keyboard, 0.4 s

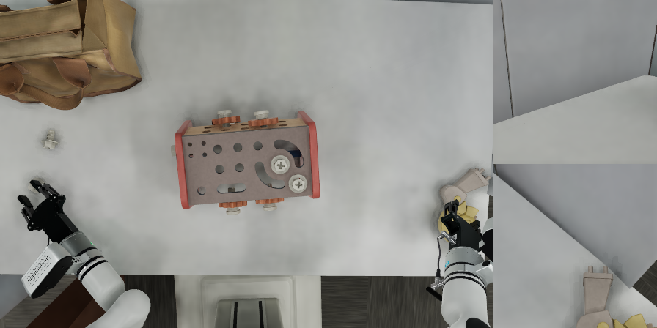R 417 765 -201, 43 85 31, 71 -11 -69, 50. L -436 810 -166, -70 39 60, 65 1 76, 36. Camera 858, 0 99 -13, 100 0 0

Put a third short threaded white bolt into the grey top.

L> a5 f14 w6 x19
